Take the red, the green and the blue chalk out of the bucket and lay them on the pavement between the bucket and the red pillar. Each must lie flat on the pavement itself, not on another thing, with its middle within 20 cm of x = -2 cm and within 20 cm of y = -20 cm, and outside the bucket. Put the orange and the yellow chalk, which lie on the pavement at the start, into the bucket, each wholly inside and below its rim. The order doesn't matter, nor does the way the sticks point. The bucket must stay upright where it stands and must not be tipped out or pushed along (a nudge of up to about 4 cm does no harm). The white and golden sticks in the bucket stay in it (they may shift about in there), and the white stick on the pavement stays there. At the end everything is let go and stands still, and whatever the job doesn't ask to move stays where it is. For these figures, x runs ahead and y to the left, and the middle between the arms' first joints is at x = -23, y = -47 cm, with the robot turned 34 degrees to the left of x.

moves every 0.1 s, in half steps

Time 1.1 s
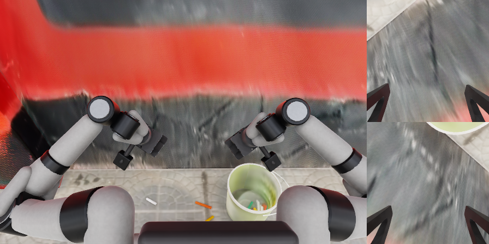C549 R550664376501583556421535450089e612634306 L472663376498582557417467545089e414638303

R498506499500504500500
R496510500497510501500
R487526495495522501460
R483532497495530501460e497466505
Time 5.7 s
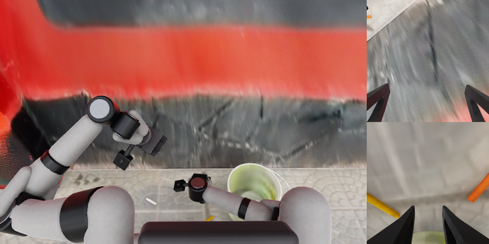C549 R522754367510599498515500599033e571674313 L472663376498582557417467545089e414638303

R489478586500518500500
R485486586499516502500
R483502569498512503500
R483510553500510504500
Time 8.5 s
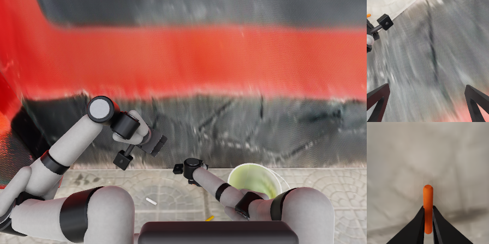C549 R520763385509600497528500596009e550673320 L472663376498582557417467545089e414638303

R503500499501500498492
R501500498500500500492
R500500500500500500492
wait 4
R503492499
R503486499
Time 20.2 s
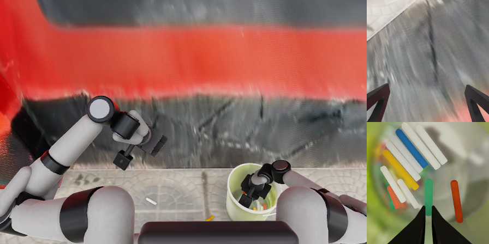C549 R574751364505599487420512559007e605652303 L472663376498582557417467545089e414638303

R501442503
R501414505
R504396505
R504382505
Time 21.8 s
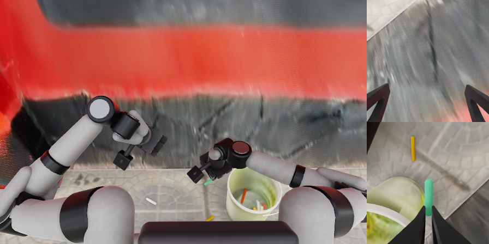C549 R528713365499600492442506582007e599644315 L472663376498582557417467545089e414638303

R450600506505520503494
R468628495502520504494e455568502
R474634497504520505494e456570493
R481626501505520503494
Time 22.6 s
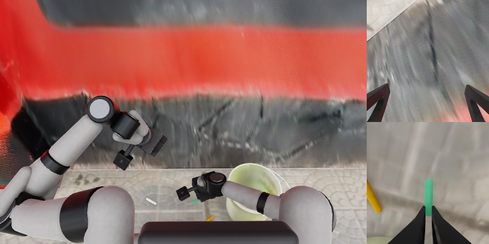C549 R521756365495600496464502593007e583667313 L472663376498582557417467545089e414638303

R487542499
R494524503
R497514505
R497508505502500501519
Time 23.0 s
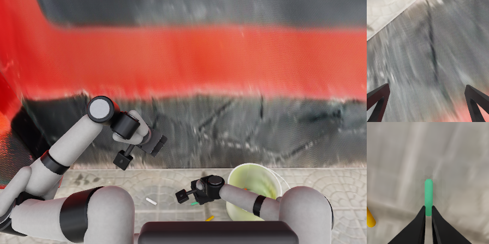C549 R520762365495600496465502594008e580670312 L472663376498582557417467545089e414638303

R495504504502500501519
R495502504502500501515
R496502502
R496502502
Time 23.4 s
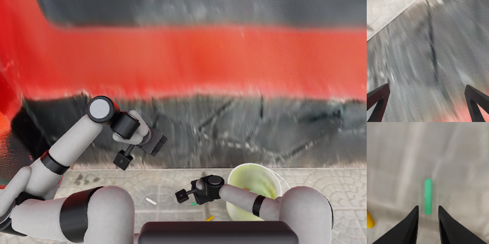C549 R519762365494600496465502594024e580670312 L472663376498582557417467545089e414638303

R498504503
R498504503
R498502503
R498502503
R497502501
R498502503
R499504502
R499504502
R496502502
R496502502
R496502502
R496502502
R498502503
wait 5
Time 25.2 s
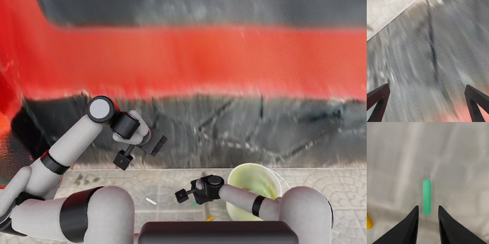C549 R519762365494600497465501594024e579670312 L472663376498582557417467545089e414638303

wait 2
Re501478519
Re496456539
R502496504e491442551
R502492508e485442549
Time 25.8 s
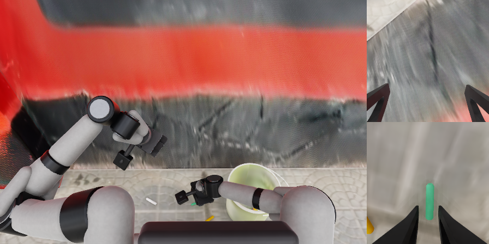C549 R519763364493600496465501594024e578664318 L472663376498582557417467545089e414638303

R502492508
R502492508
R502496504
R503498502
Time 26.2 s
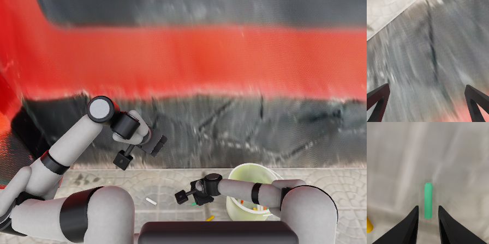C549 R519763365494600497465501594024e577660321 L472663376498582557417467545089e414638303

hold
hold
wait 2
R503490499
R503482499503500499500
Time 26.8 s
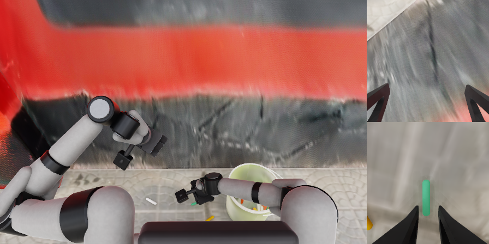C549 R519761366494600498466500594024e578659321 L472663376498582557417467545089e414638303

R504456500505504499500
R512440495506508497500
R522412499511512493500
R530394501515516490500
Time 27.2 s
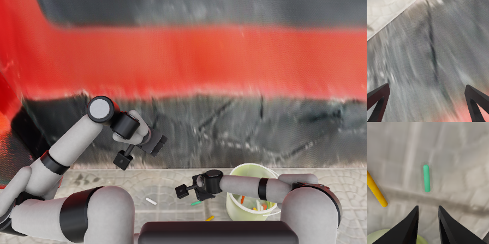C549 R521747365498600504473495596024e583652322 L472663376498582557417467545089e414638303

R532380500518518489500
R537376501520520489500
R539374497520520486500
R540376498518520485500
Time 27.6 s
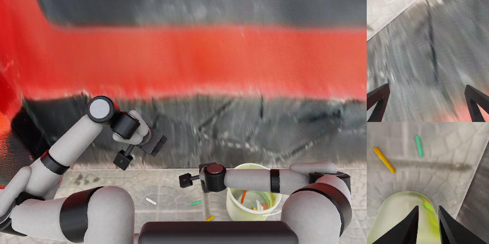C549 R527725365506599516485485598024e589641322 L472663376498582557417467545089e414638303

R550394497513520482476
R566412494508520482476
R587442486498518480489
R604460484493520480500
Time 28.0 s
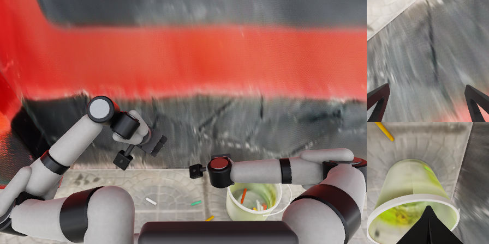C549 R542706363523596518497482598000e593625322 L472663376498582557417467545089e414638303

R622482481487522479500
R634498481483522478500
R632508480480522479500
R631510481482522480500
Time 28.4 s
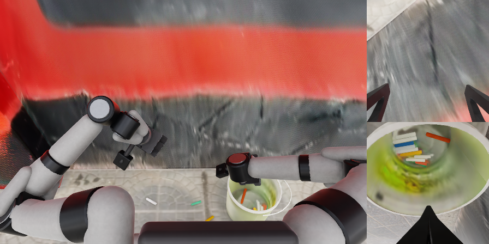C549 R567706360539592502511493599000e598617317 L472663376498582557417467545089e414638303

R605526482483518485500
R588544484485516489500
R557570485490510494500
R535592483490506497500
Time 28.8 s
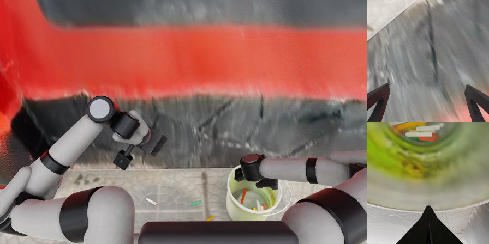C549 R584715357546588490522500598000e600620315 L472663376498582557417467545089e414638303

R513610489e486574515
R498616496
R492616491
R495614488
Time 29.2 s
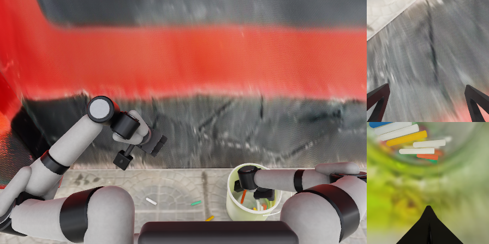C549 R586737357547588489523501597000e597634317 L472663376498582557417467545089e414638303

R498596492
R497578494
R495552497
R497534498
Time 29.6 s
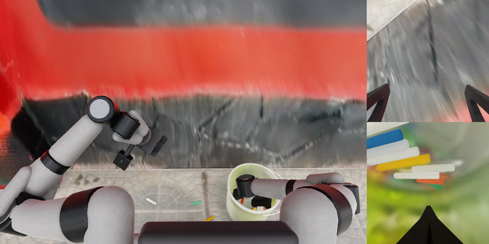C549 R587750356547588488523501597000e594645317 L472663376498582557417467545089e414638303

R495516501
R496508502
R496504502
R496504502
R497504501
R497504501
R497504501
R497504501
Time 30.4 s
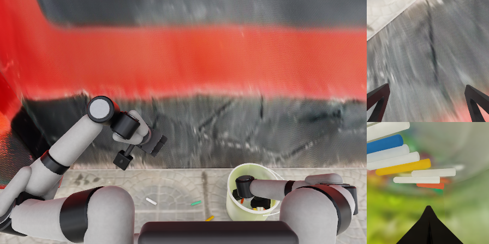C549 R587751356546588488522501597000e593646317 L472663376498582557417467545089e414638303

R499504502
hold
hold
hold
R503512502
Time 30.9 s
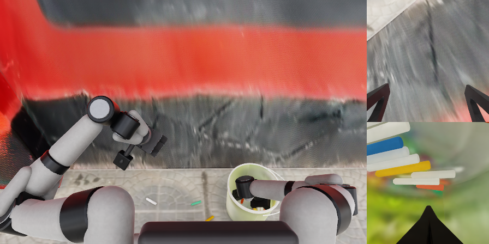C549 R586752356546588489521501598000e593646317 L472663376498582557417467545089e414638303

R509524501499500497500
R513536498
R505544499499498497500
R501536498500498500500
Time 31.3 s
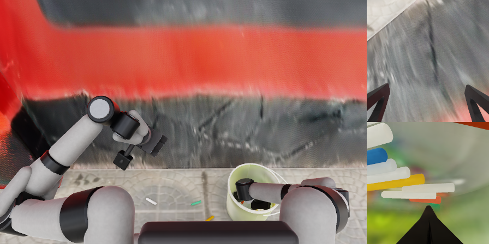C549 R588758357548587489521501598000e591650317 L472663376498582557417467545089e414638303

R498526496
R488512500502500513500
R482510503505500524500
R478508499506498526500
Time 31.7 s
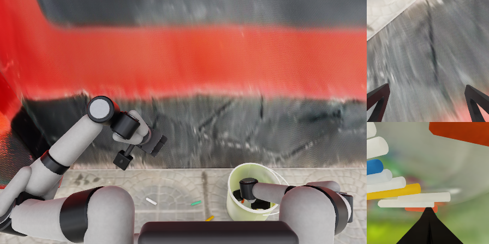C549 R587760359540591492521499598000e593651315 L472663376498582557417467545089e414638303

R474502494503500527500
R483490490498500515540
R497480489497500501540
R508480491494502487540
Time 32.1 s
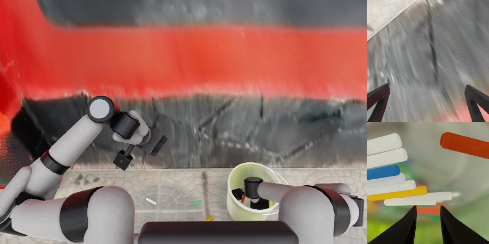C549 R584759358532595493520500598029e597649313 L472663376498582557417467545089e414638303

R515482495490504481523
R513496501492502482509
R510508503493502484500
R509508501494502490500
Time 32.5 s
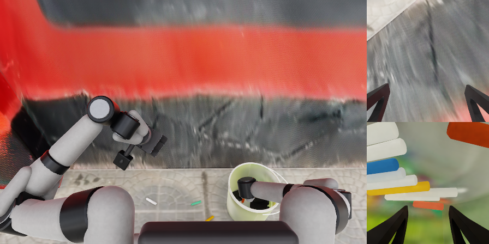C549 R586759357543589486522504597050e592650317 L472663376498582557417467545089e414638303

R506506501499502495500
R506508501
R508512498
R507514495498500496500
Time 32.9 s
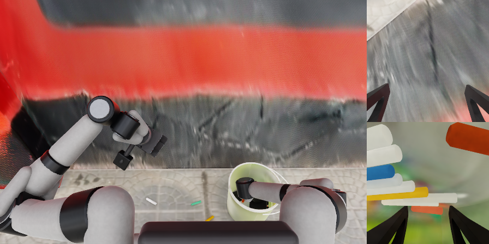C549 R587760357544589486523504597050e590652317 L472663376498582557417467545089e414638303

R506510497
R506506497
R510508494
R510508494
R510508494
R508508493
R508508493
R508508493
R507508495
R507508495
R507508495
R508508493
R508508493
R508508493
R507508495
R506508494
R506508494498500499495
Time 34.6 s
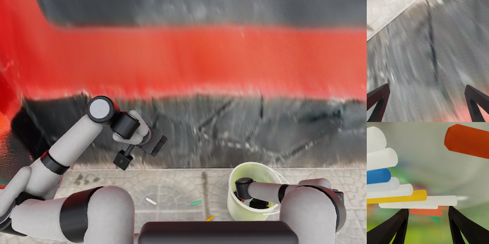C549 R587761357545588486523504597048e589653318 L472663376498582557417467545089e414638303

R507508495498500499495
R507508492498500499492
R506508490497500501492
R504508489497500501492
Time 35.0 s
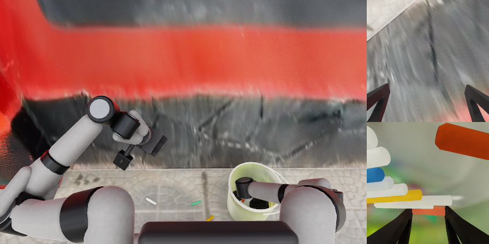C549 R588761359545588487523503597039e589653318 L472663376498582557417467545089e414638303

R504508486497500501492
R504508486497500501495
R504508486497500501495
R504494486497500501506
